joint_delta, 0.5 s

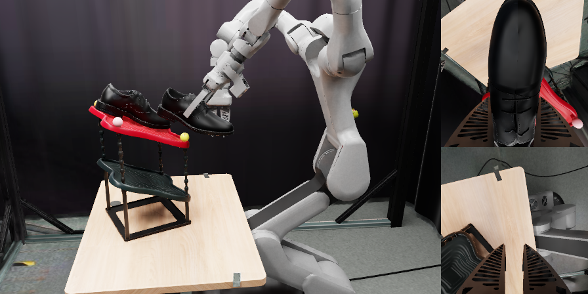R joints 76 -67 -148 -139 -114 55 -33, 353 -192 275, 4 20 -98, -98 18 0, 36. L joints -92 24 139 -142 11 -1 -36, 459 4 425, 60 -19 -78, 40 91 9, 93. Camera 504 1446 816, -9 -94 -34, -100 10 0

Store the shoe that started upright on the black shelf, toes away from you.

R508503518448509479506501 L560548548472738442626459
